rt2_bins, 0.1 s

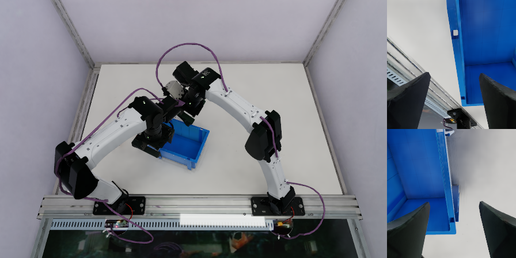R 313 33 153, 11 36 -93, 90 -43 -7, 61. L 185 131 147, 8 13 -99, 87 -49 1, 61. Camera -178 4 939, 49 2 -87, 1 -100 -1

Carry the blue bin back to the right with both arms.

0 128 128 128 129 128 128 73 128 128 128 128 128 128 75
